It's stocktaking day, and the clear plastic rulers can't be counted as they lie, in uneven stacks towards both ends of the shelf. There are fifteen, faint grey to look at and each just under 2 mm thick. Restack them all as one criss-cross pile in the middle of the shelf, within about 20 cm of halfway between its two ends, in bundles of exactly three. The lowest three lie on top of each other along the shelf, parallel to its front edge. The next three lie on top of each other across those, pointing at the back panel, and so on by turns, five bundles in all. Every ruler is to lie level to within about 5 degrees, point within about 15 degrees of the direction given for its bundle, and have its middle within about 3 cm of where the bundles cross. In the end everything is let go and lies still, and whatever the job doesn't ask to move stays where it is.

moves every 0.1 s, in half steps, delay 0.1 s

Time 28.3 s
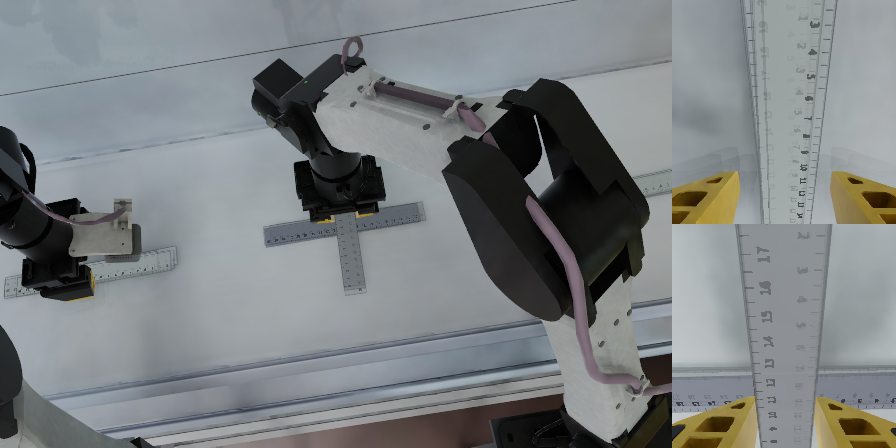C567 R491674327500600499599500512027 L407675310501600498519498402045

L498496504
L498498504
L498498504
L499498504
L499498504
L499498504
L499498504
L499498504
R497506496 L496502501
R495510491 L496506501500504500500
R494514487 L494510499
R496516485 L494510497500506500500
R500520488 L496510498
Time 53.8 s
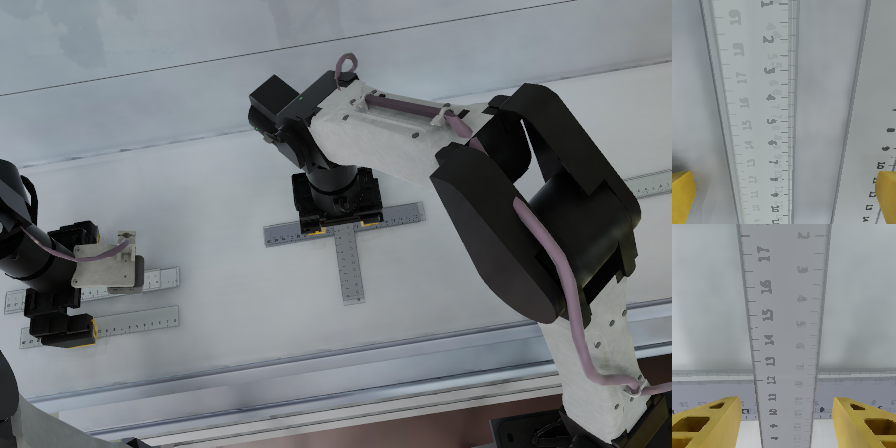C567 R490677325501600498599499513046 L408679302504600496515495401091

L482468514507500507500
L484468514507500507500
L484468514507500507500
L484472514507500507500
L487476510505500505500
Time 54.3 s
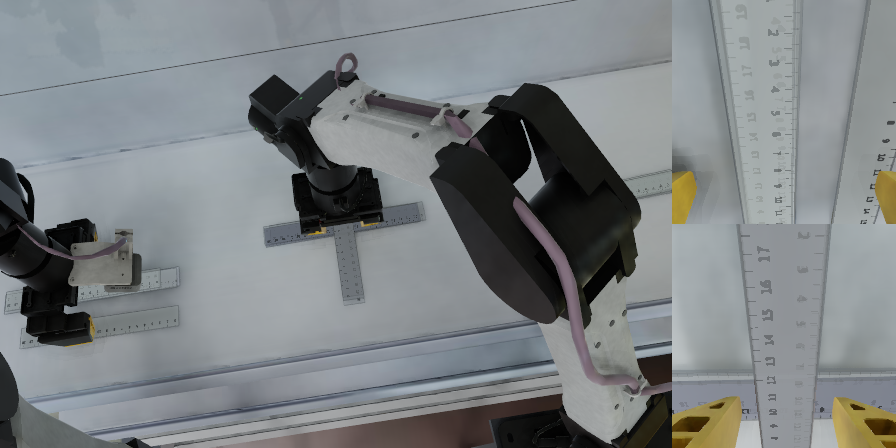C567 R490677325501600498599499513046 L407678303503600497515496401091

L491486505
L496494501
hold
hold
hold
L500506502500500500463
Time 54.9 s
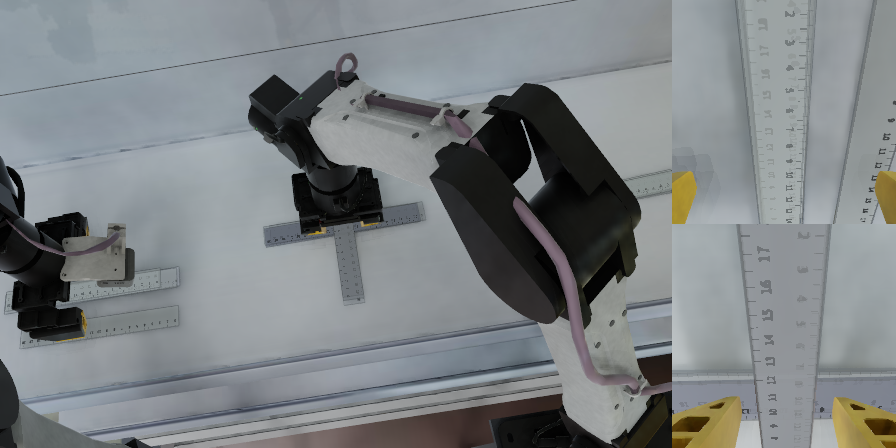C567 R490677325501600498599499513046 L405675304501600498515498401091

L499512504500500500463
L501516506500500500482
L502522502
L504528502
L506528497
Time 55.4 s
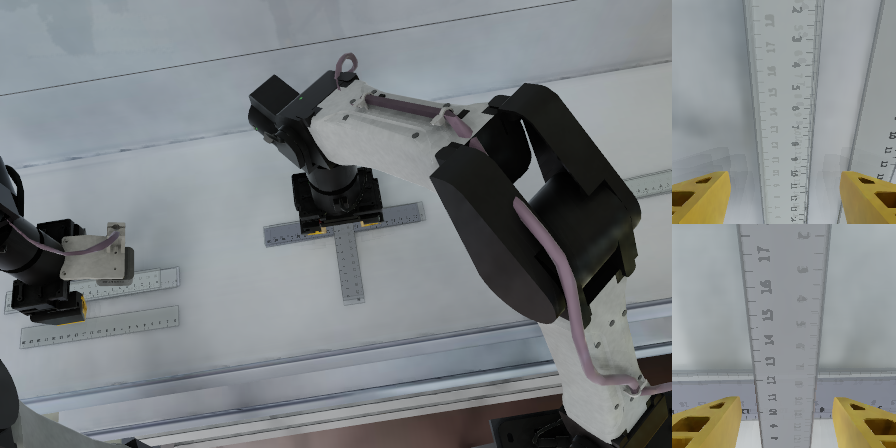C567 R490677325501600498599499513046 L405675304500600500515500401055

L509530493494500497500
L509530489493500495500
L512530487493500495500
L512530487493500495500
L512530487493500495500
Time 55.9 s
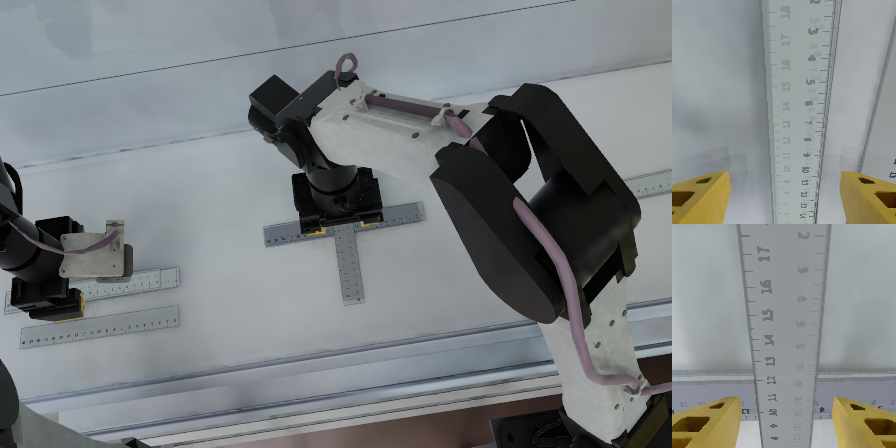C567 R490677325501600498599499513046 L404676306499600502515502401055

L512526485493500495500
L509516489494500497500
L504508497
hold
hold
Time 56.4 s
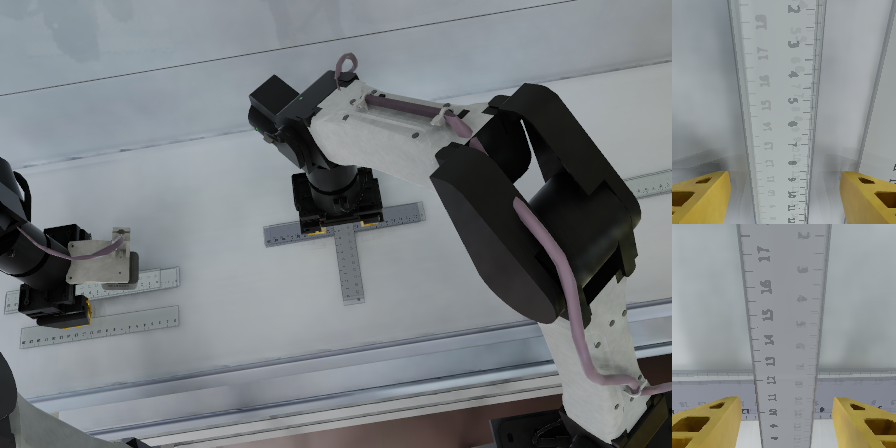C567 R490677325501600498599499513046 L405679304501600498515498401055

hold
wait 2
L500500500500500500467
L500500500500500500467
L500500500500500500484
L502500500500500500495
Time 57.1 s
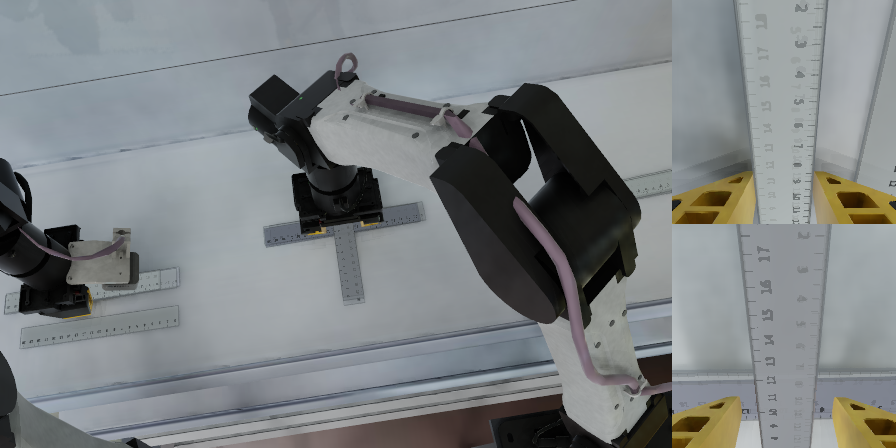C567 R490677325501600498599499513046 L405679304501600498515498401027

L502500500500500500495
L500500500500500500495
L500500500500500500505
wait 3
R498492504 L499496504
R495484505 L497492508
R493470507 L497482508
R491458511 L497474510
R500452514503500504508 L495460511
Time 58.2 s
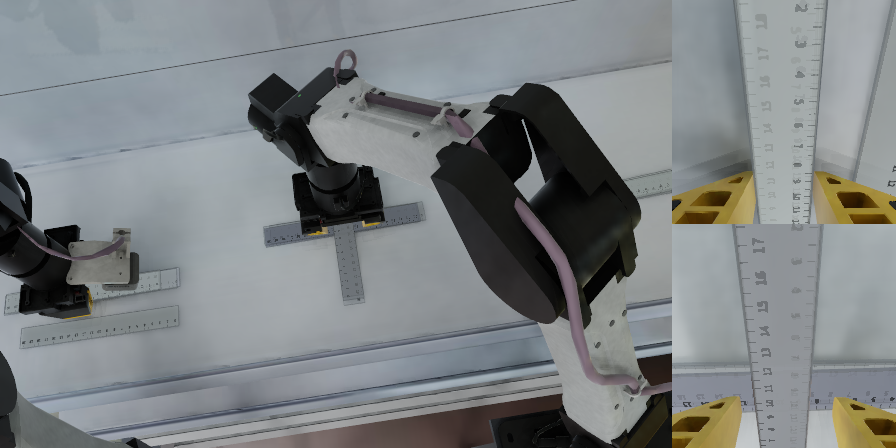C567 R491676324503600497599498513046 L405679303502600497515497401027

R512448514505500505508 L492446519
R538444515505512505500 L495442524508500503500
R562438520507524507500 L500440528511500505500
R562446518507526507500 L501446526511500505500
R571458511505532505500 L516444530513500506500
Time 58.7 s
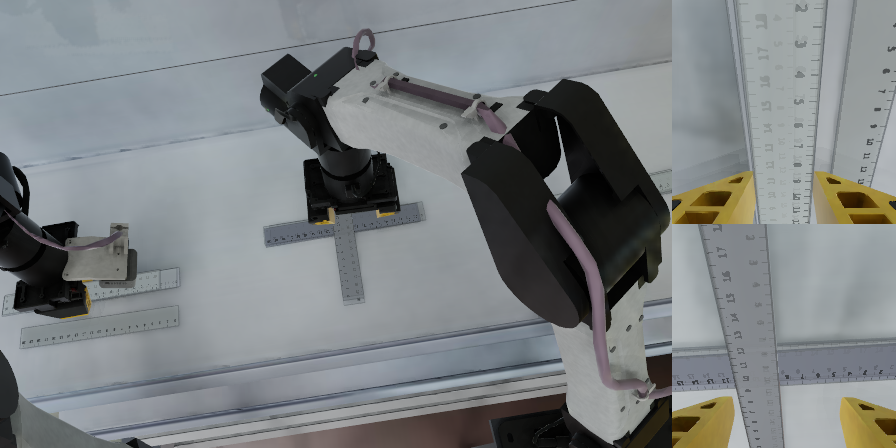C567 R496670326502600498600498507053 L407675302504600493515493401027

R576470506502536502500 L532444534511500505500
R572474505502536502500 L536446533511498505500
R573472509504538502500 L546448536513496506500
R574472507504538502500 L556450537513494506500
R572474507504536502500 L560452536512496503500
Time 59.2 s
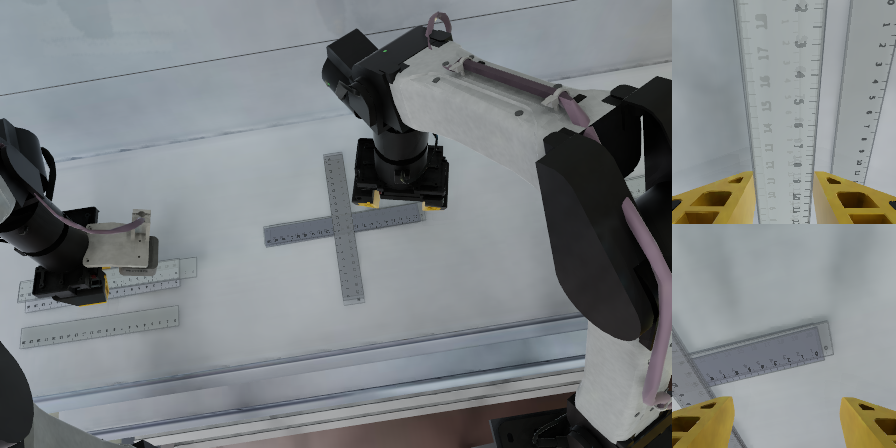C567 R511667327502600497599498486053 L416671305503600494513493401027

R575476510506538503500 L564456536512494503500
R578480508504540502500 L568458537512492503500
R572480507504536502500 L566458539512492503500
R573482509506538503500 L568458539512492502500
R576484508506538503500 L570460539514492502500
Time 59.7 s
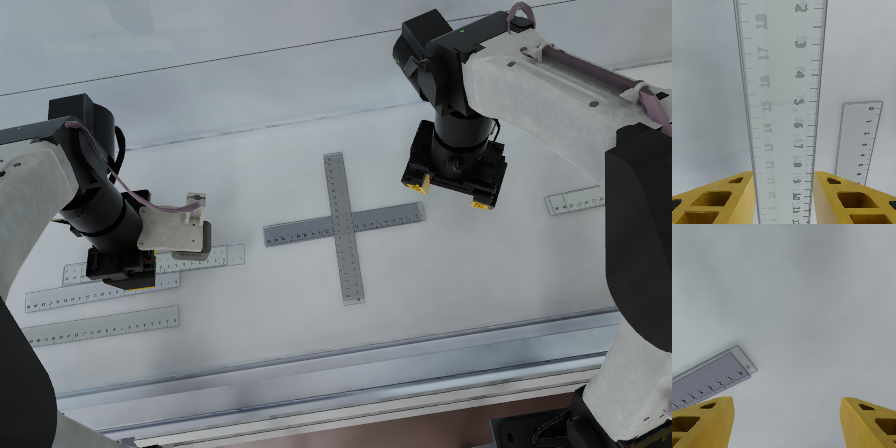C567 R526665329502600496593497463053 L431668309501600493511493401027

R572484507506536503500 L566464537512492502500
R571484509506536503500 L570466537510492499500
R573486509506538503500 L574470538510492499500
R569488509506536503500 L572476535508492499500
R571490509506536501500 L575484532506492499500
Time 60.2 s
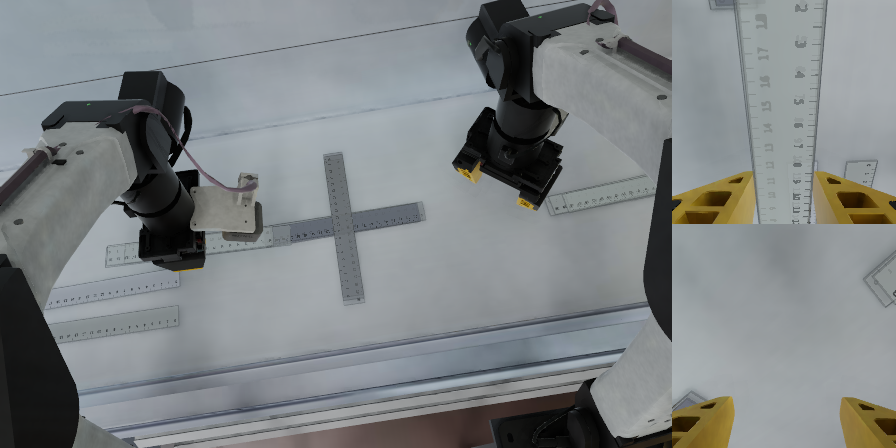C567 R541665330501600496581497441053 L446665314500600497511497401027

R574490507506538501500 L576486534504492499500
R570490507506536501500 L572484533504492499500
R574492507506536501500 L574486534504492499500
R576492508508538501500 L578488534504492499500
R572494507506536501500 L575488532506494497500
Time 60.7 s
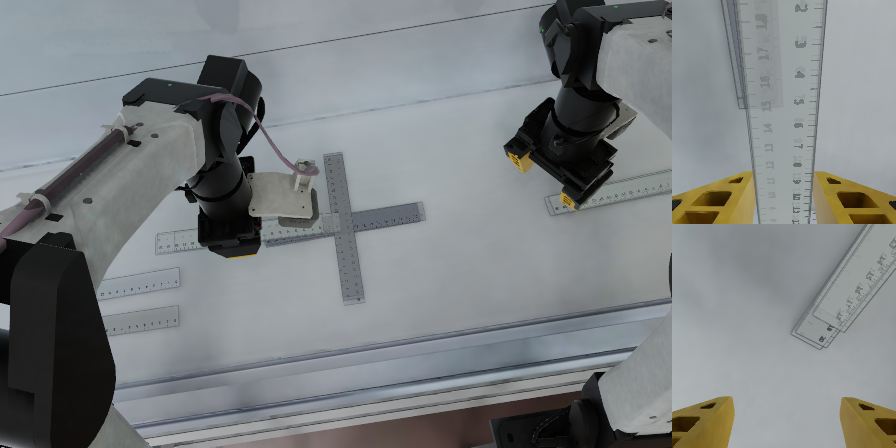C567 R556665332500600496565497424053 L462666318499600496512496401027

R572498505504536501500 L575490532504494497500
R572500507504536501500 L579492532504494497500
R569504509504534501500 L577494532504494497500
R571512511502536500500 L573498527504494497500
R571516513502536500500 L565500526504494497500
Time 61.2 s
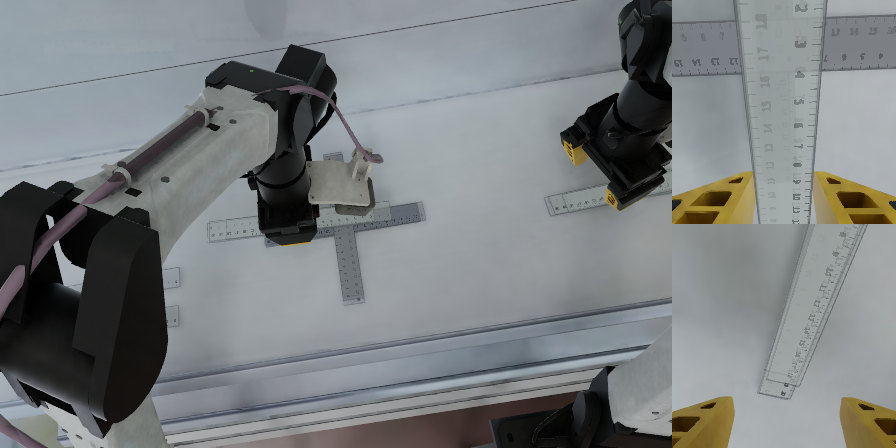C567 R571666333499600498545498411053 L477668322499600497512497401027

R567514514502536500500 L559500526504494497500
R546502518506524499500 L540494521504496497500
R538502521506520499500 L532492520504496497500
R536504521506518499500 L528492520504496497500
R538508519506520499500 L528496520
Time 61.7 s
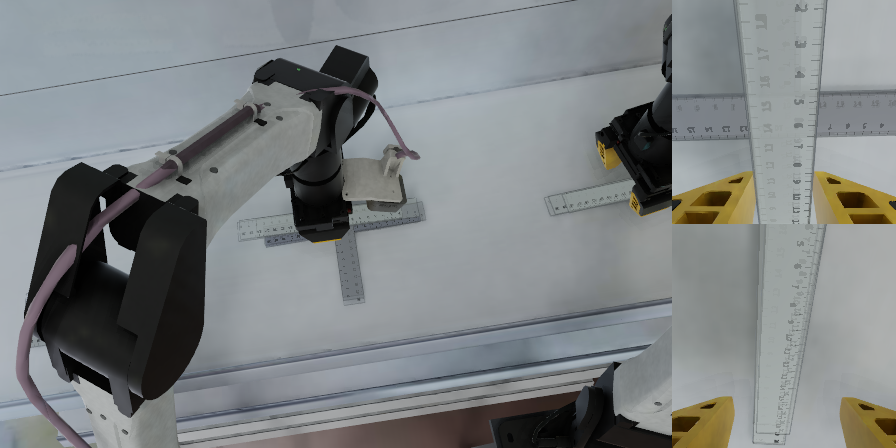C567 R581670333499600496529497404053 L485671324498600497514497401027

R534506516506518499500 L526496517
R528502516504516499500 L522494517
R523504513504510499500 L520492517504500497500
R520506515504508499500 L518494516504500497500
R518506514504506499500 L518496516504500497500
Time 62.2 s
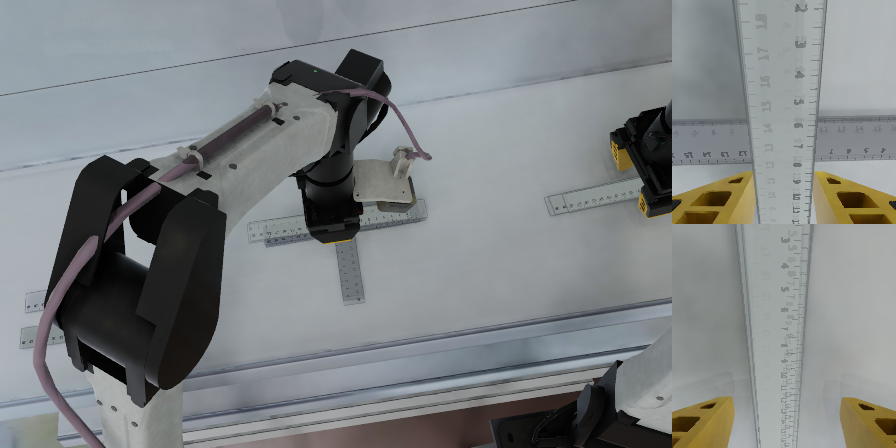C567 R585673334499600497522497402053 L488673324498600495514496401027

R519510510 L518498518507500495500
R517506510 L516494520507500495500
R513502508 L512490516504500497500
R511498507 L510490513
R511498507 L510490513
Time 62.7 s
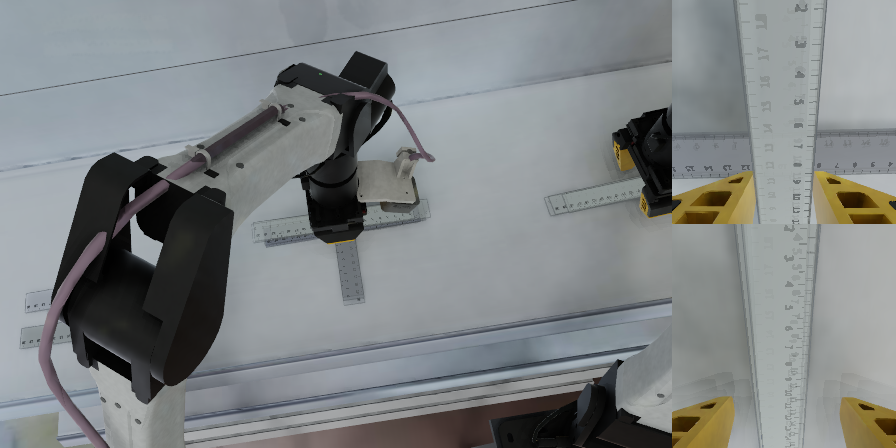C567 R586675334499600497521498402053 L489674325498600496515496401027

R511498507 L510488513504500497500
R509498507 L512486514504500497500
R507496507 L509488511
R505496507 L507492507
R505496507 L504496502
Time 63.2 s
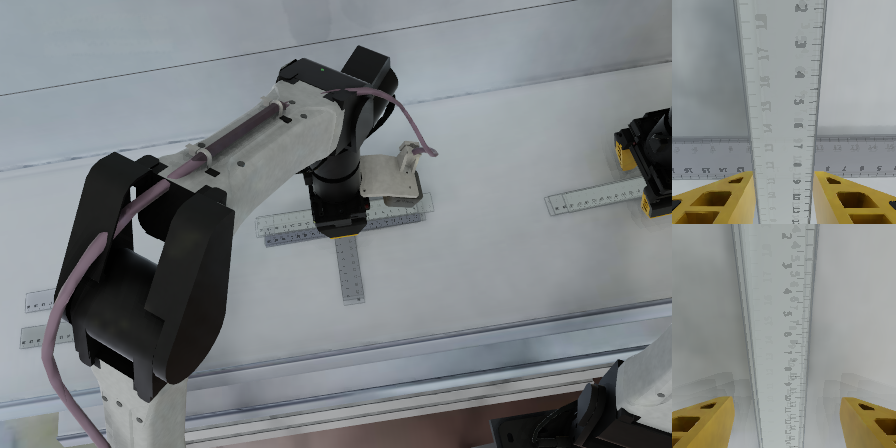C567 R587675334499600498520498402053 L490673326499600498514498401027

R503496506 L502498500
R501498504
hold
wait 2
R504506501 L500506498
R506510503 L498510498
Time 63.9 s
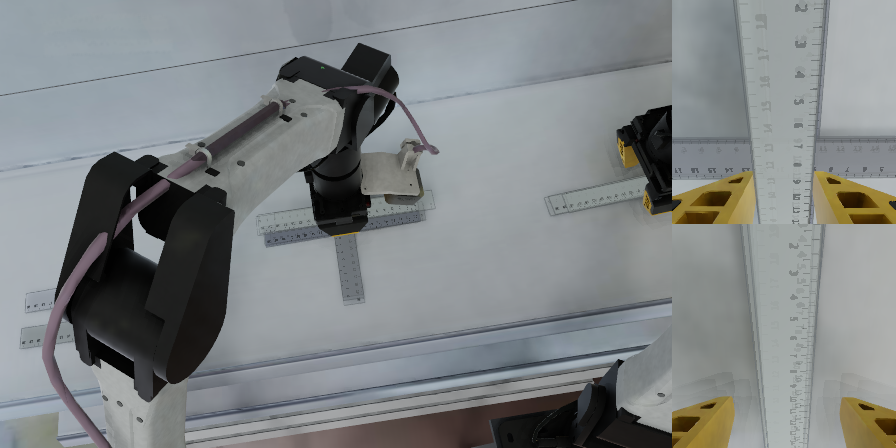C567 R587675335499600499520499402053 L490673327499600499515499401027

R508514501 L497514496
R506510501 L495514493
R504510499 L495516493
R502512500 L493520491
R500512498 L493522491
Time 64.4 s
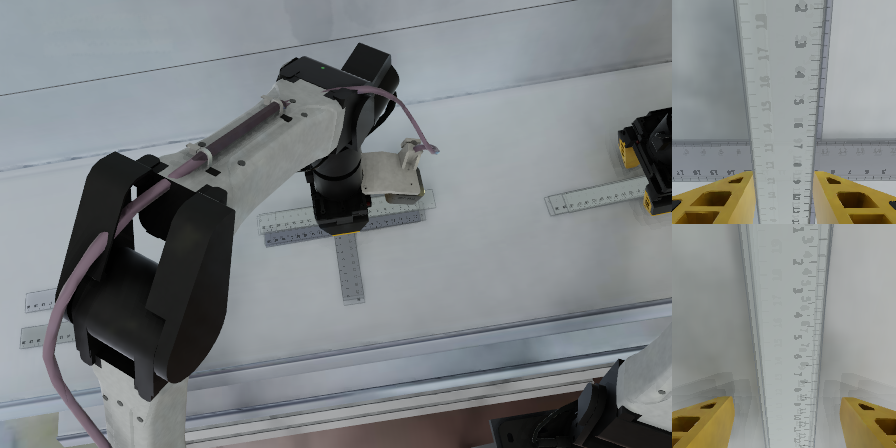C567 R589677336499600499519499402053 L491673327500600499514499401027

R499510494 L491522489
R499508492 L492520487
R499506492 L492518487
R497506492 L492516487
R497506492 L492516487
R497506492 L492516487
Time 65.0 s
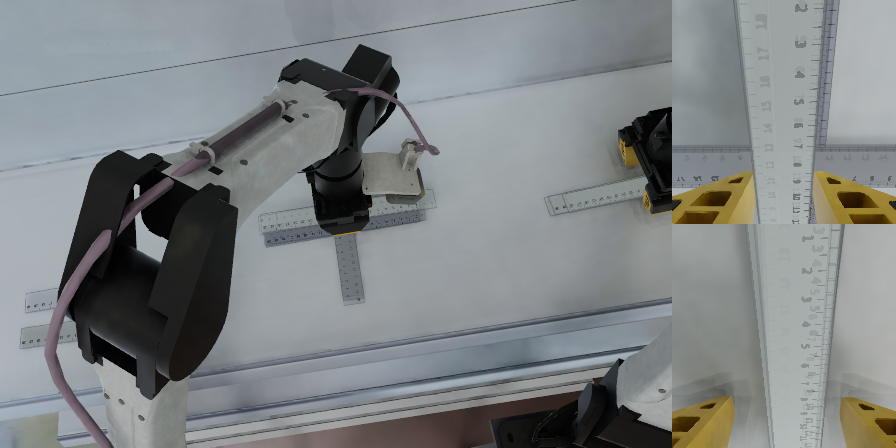C567 R589678337500600500518500402053 L491674328500600499514499401027

R497506492 L493512489
R497506492 L497506496
R497506492
R497506492
R497506492
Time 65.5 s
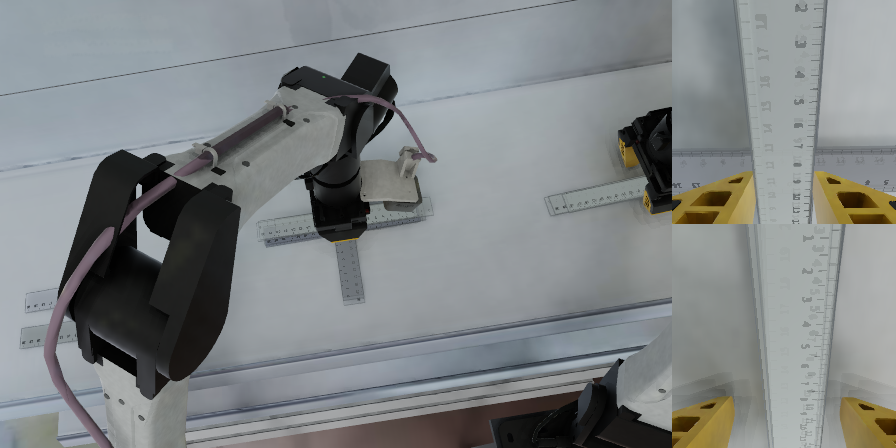C567 R589678337500600500519500402053 L490676326499600498515498401027

R499504494
hold
hold
hold
R500500500500500500469 L500500500500500500527
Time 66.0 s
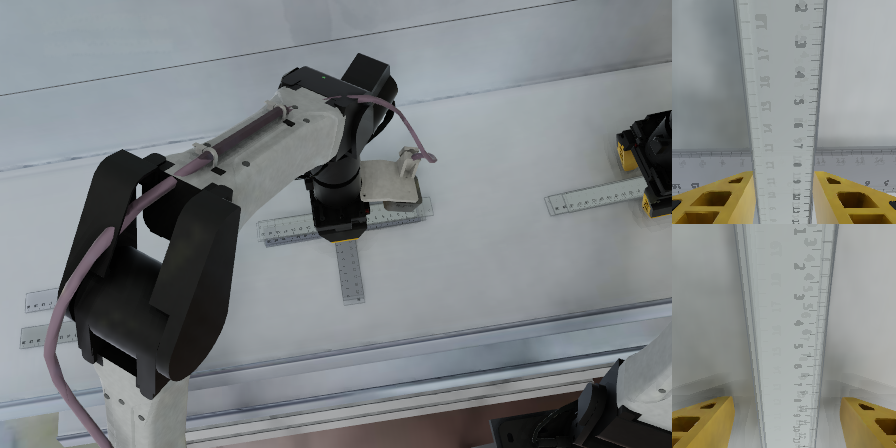C567 R589679336499600499520499402053 L490676326499600498515498401027

R500500500500500500469 L500500500500500498527
R500500500500500500485 L500500500500500500515
R500500500500500500495
R500500500500500500495
R500500500500500500495
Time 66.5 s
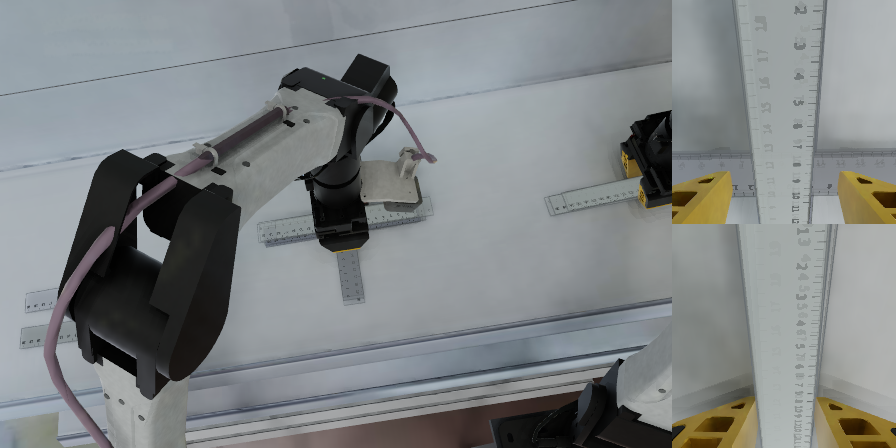C567 R589679336499600499520499402027 L490676326499600498515498401053

R500500500500500500505
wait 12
R502496502 L501490506
R503492506 L503482508
R503482506 L505468511
R505474509 L505462509
R505458511 L499462506504500499495
R506446517 L493462505504500499495
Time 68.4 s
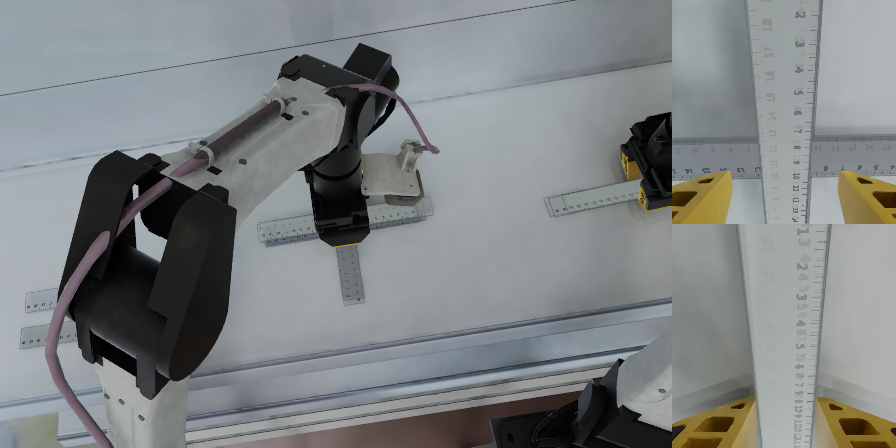C567 R588678334498600496520497402027 L490673326499600497515497401052

R497438522508500497500 L478460499
R485432522511500495500 L466452500506502497500
R459430519513488496500 L444446497509502495500
R437428520515476496500 L427450485506502497500
R441438519515476496500 L438464480
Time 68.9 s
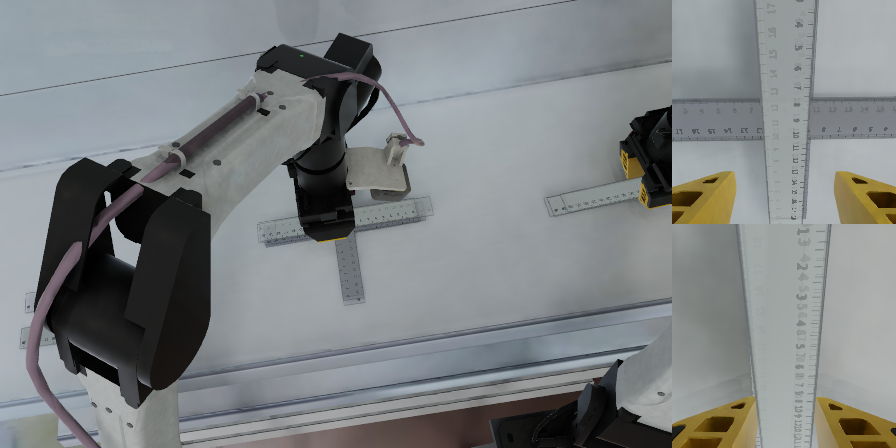C567 R585673333498600494523494403027 L485668326499600497515497401049

R434450510512472498500 L436474478
R425460501508466499500 L431478475
R428466493504468499500 L434480478
R425468490504464501500 L432478477504504499500
R423468490506464501500 L431480475504504499500
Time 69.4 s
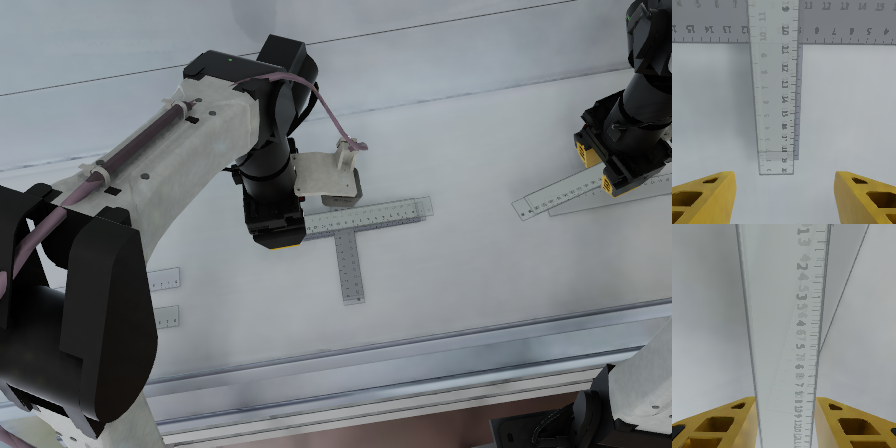C567 R571667335499600497542498409027 L471665322499600496516496401049

R429470491506466501500 L436484478504504499500
R423470490506464501500 L436484480506504499500
R419474490504462501500 L432488477506506499500
R425476488504466501500 L438488480504506499500
R425476488504466501500 L436490480504506499500
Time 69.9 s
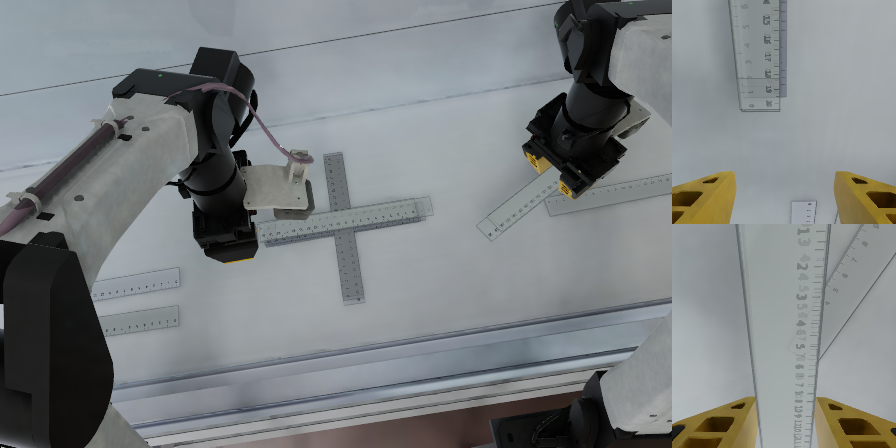C567 R556665333500600497563498422027 L458664318500600495517495402049

R421476488506464501500 L432492477504506499500
R429474489506468501500 L438494478504506501500
R425474490506466501500 L438494480506506499500
R422474492506464501500 L434496478506508501500
R428474497506466503500 L438498478504506501500
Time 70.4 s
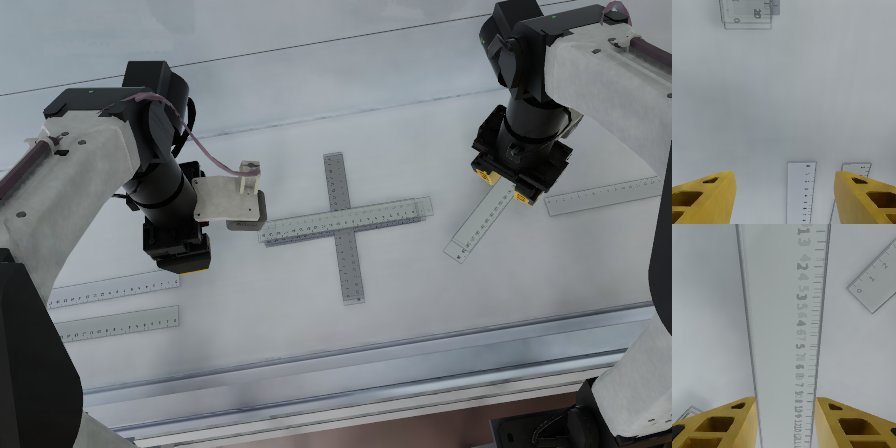C567 R541665330501600496579497439027 L445664314500600495517495402049

R423476500508466503500 L438500478506508501500
R417476506508464503500 L434502478506508501500
R421480506506466503500 L440500476504508501500
R419484504506464503500 L439504476504508501500
R417486502504462502500 L435508476504508501500
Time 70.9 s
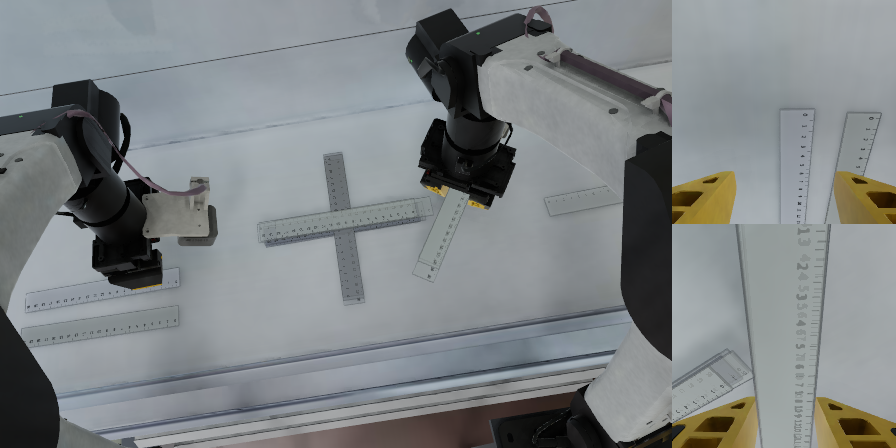C567 R526665328501600497591498459027 L431665311501600496518496402049

R421486502504466502500 L442508477504506501500
R417488502504464502500 L444510477504508501500
R413490499504462502500 L442516477504508501500
R421490500504466502500 L448518477502506500500
R419492500504464502500 L458522479500508500500
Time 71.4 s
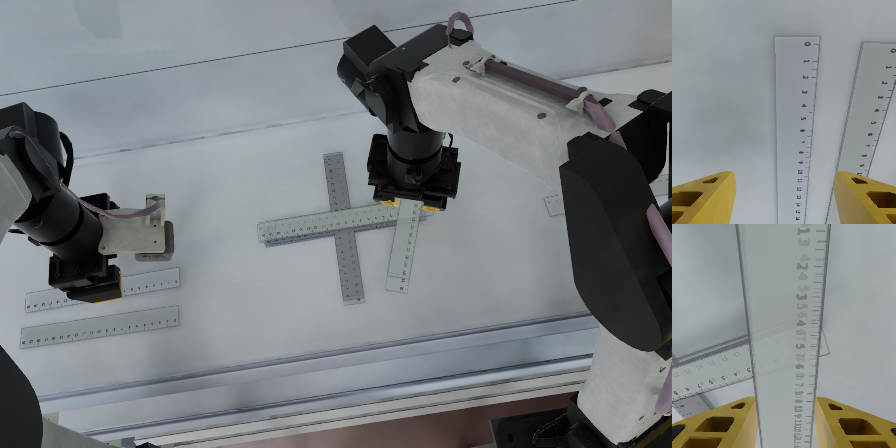C567 R511666327501600497598498482027 L418668308501600498518498402049

R421494500504466502500 L470526480498508500500
R421494500503466504500 L474532479498506500500
R445492501504476502500 L484526482496504499500
R453492502504480502500 L490524483496504499500
R455492502503482504500 L492524485
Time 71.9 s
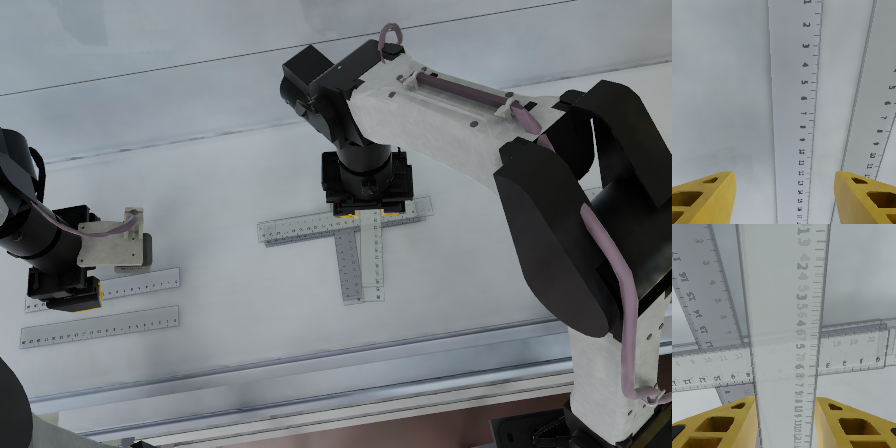C567 R499668325502600497600498501027 L412671306500600500516500401049

R453494502503482504500 L492526485
R458494501504484502500 L494524483
R461492503503486504500 L494522483
R469488504505490505500 L496516485
R473490505505492505500 L498518486
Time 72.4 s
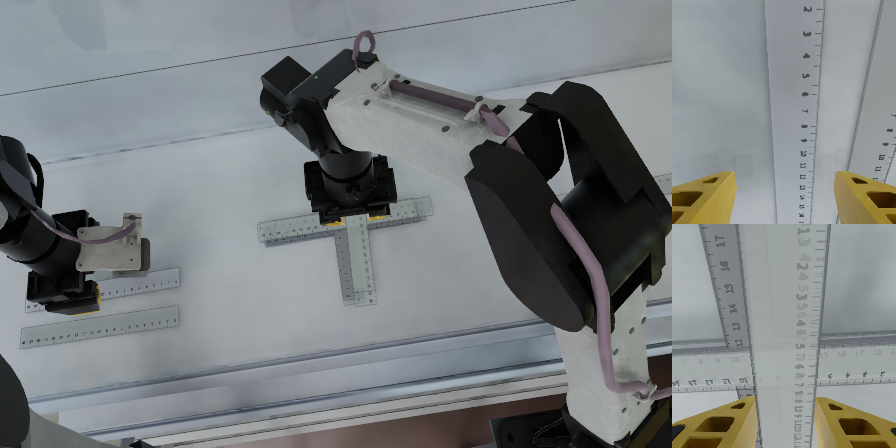C567 R495671324503600497599498510027 L410673306500600500515500401049

R471494506505494505500 L500520486
R469498506503496504500 L500522486
R469502504504496502500 L500524484
R471496506505498505500 L498520486
R473488509505498505500 L500516486
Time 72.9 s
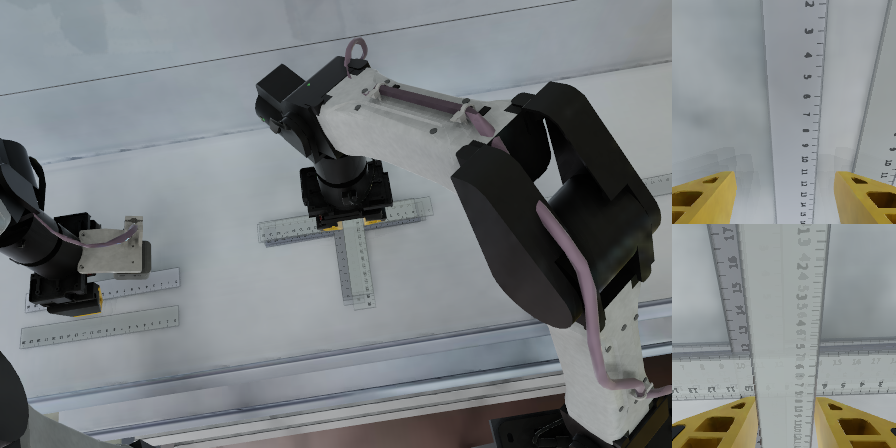C567 R493673324503600496599497512027 L410675306500600500515500401049

R477484509505498505500 L500512486
R479484509505500505500 L500510488
R479484507505500505500 L500510488
R481484508505500505500 L500510488
R483486506 L502510488
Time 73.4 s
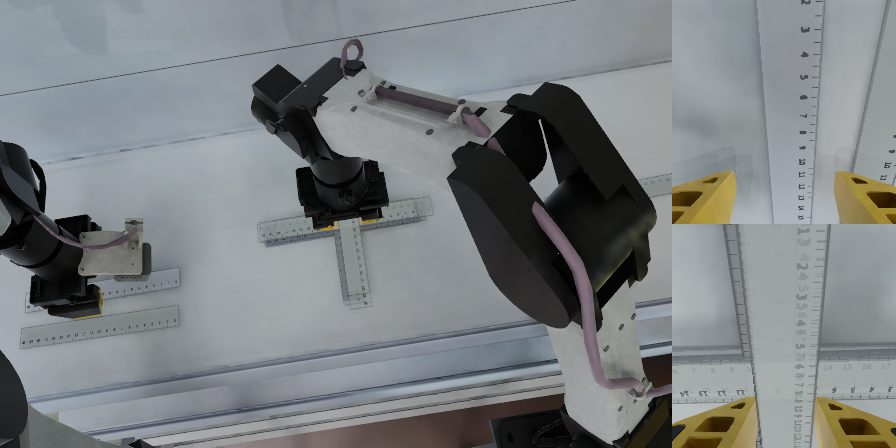C567 R492673324502600497599498513027 L410676305501600499515499401049

R490492503 L501506492
R496494501 L501502496
hold
hold
hold
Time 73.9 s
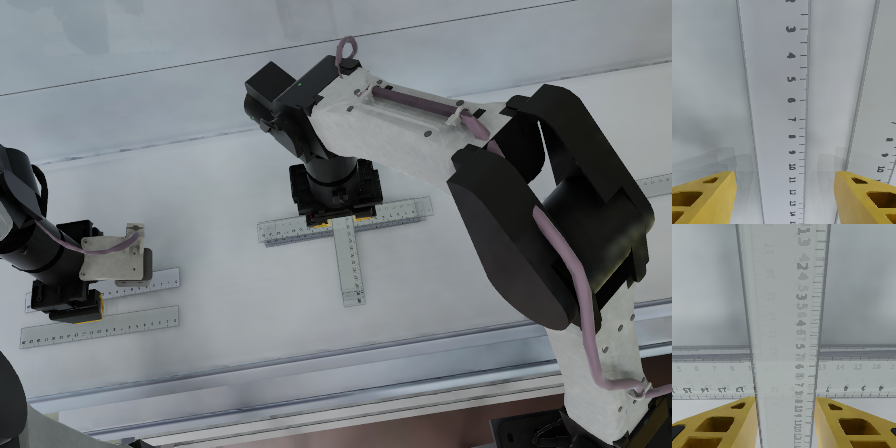C567 R490672325501600499599499513027 L410677304501600498515498401049

R499502506 L500506502
R499508510 L498510502500498498500
R499510510 L498514502498496498500
R501516508 L500514500
R503518506 L502514500
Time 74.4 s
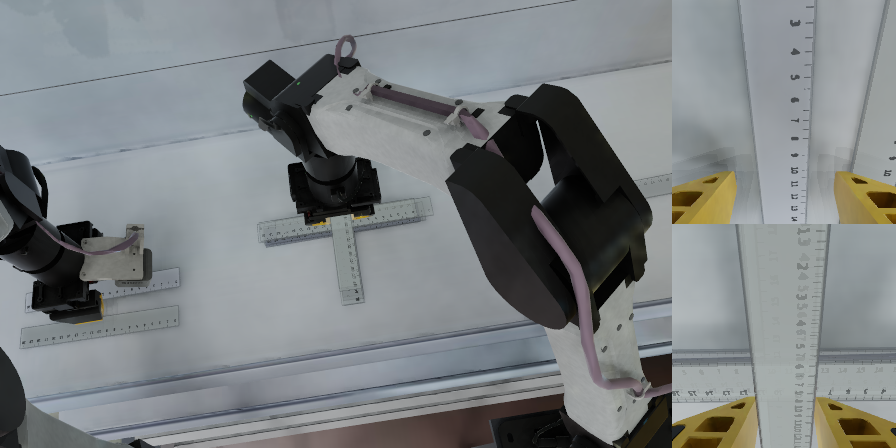C567 R490672325501600499599499513027 L410678304501600498515498401049

R503516506 L502510500
R504514502 L502508500
R506514501 L502504500
R506512501
R506512501
R506512501
R508512501
R506510499
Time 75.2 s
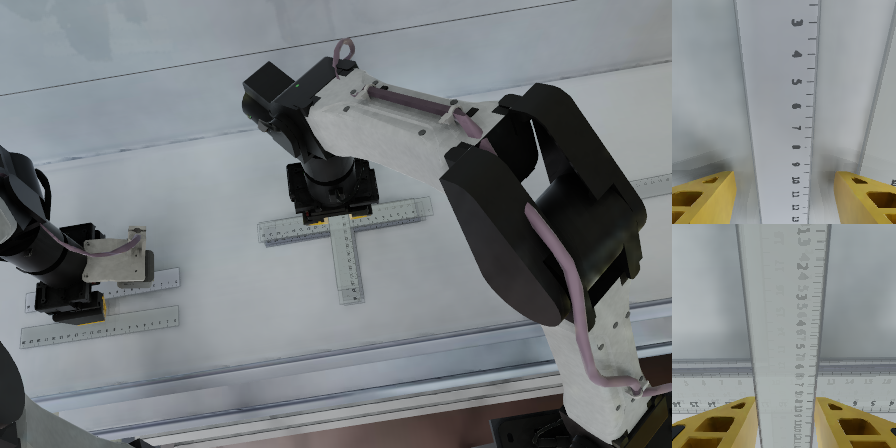C567 R489673326500600500599500513027 L410680304501600498515498401049

R506508499
R506506497
R506506497
R506504497
R506504497
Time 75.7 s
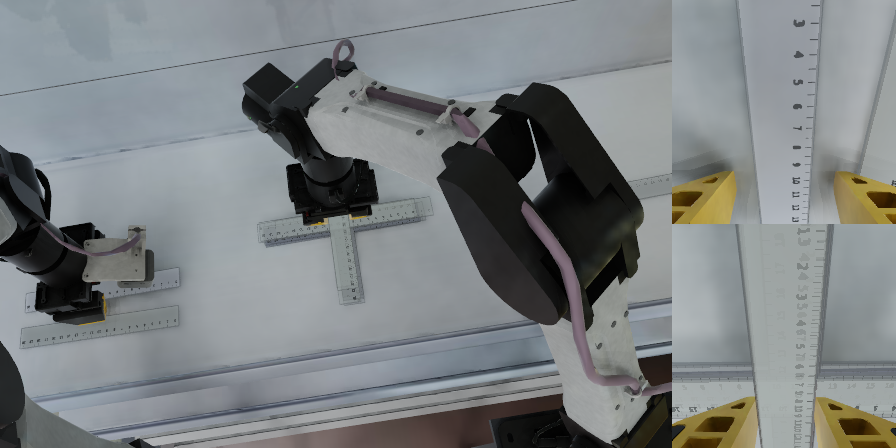C567 R489673326500600500599500513027 L410680304501600498516498401049

R504504497
R504502499
hold
hold
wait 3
R500500500500500500521 L502502500500500500473
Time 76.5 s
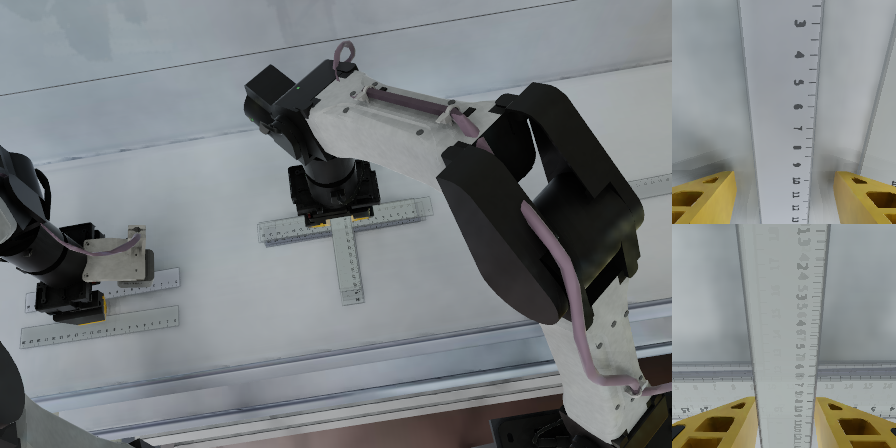C567 R490674326501600499599499513027 L410680304501600498516498401049

R500500500500500500521 L502502500500500500473
R500500500500500500513 L503500492496500499487
L503498492
L501498492
L503498492
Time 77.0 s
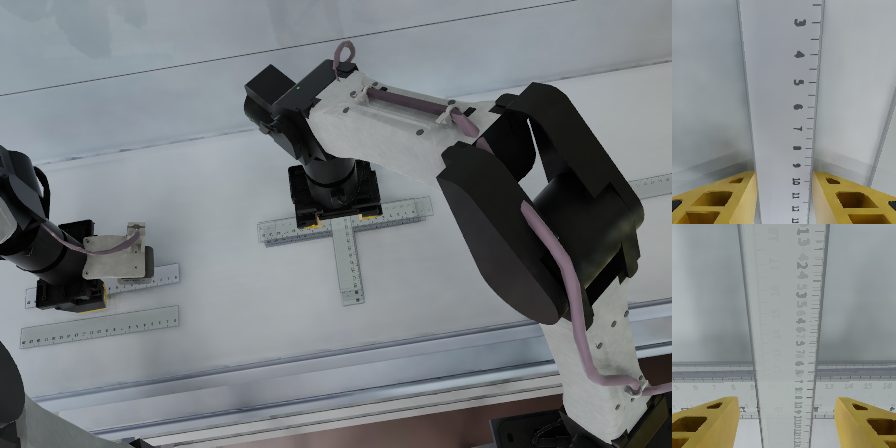C567 R490674326501600499599499513048 L409680306501600500516500401027

L503498492498500500506
L501498492
L503498492
L503498492
L503498492
L503498492
L503498492
L503498492
L503498492
L503498492
L503498492
L503498492
L503498492
R498492502 L501494496
R495484505 L500490500
R493470507 L500482500
R491456509 L498472502
R496446516505500505500 L497458506
R508442517505500507500 L492444513
R534440518507512507500 L491438525509502507500
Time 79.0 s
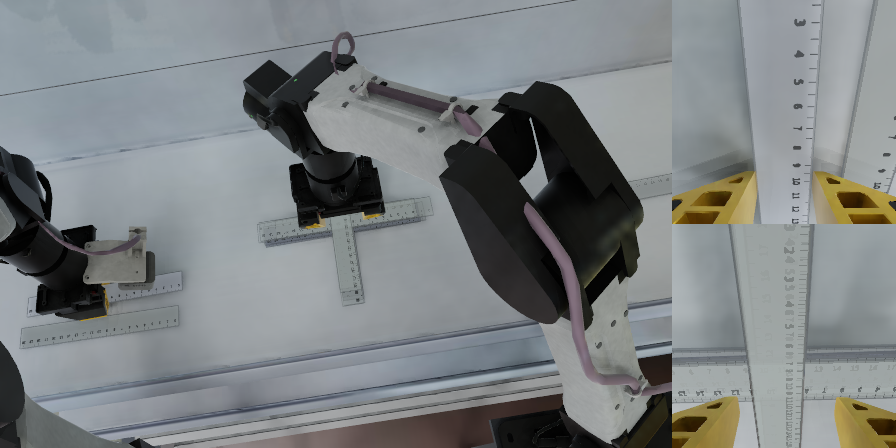C567 R491672325504600496599497513048 L411679302504600494516494402027

R552434521509524509500 L494434530511502507500
R549436514509524509500 L494438530513502510500
R557446509507532507500 L510432535515500510500
R566460502505538505500 L527428540515502510500
R560466502504536502500 L527430540515502510500
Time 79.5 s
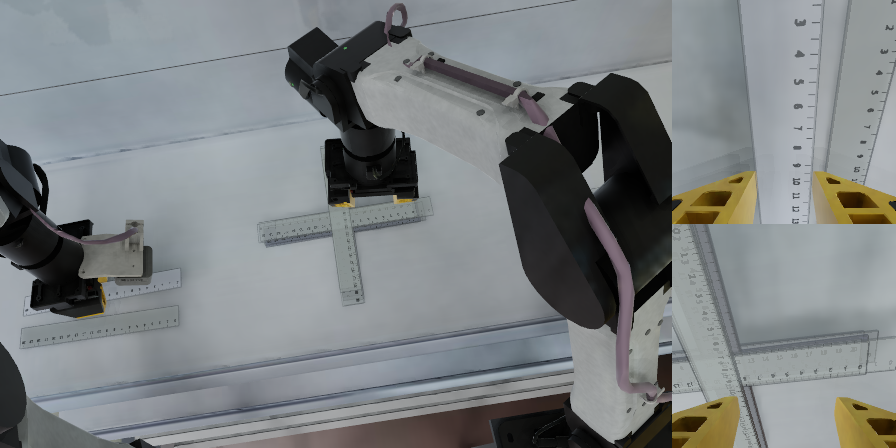C567 R503666328502600497600498500048 L413675302505600492516491402027

R562464506505538505500 L539432541517500510500
R564464506507538505500 L553434543515498508500
R562466504507536505500 L557436542515498508500
R564468506507538505500 L561438546517496508500
R566472506507540505500 L567440545517496508500
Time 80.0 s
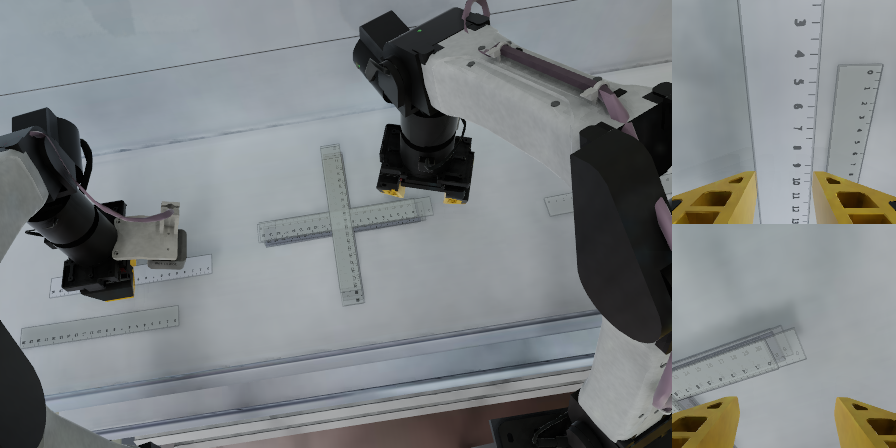C567 R518664329503600496597496477048 L424670306503600491514491401027

R560474508507536505500 L563442542517496506500
R561474510507538505500 L565444543517494506500
R563476510510538503500 L569446543516494504500
R559478510510536503500 L565448543516496504500
R561480510510538503500 L569454541516496504500
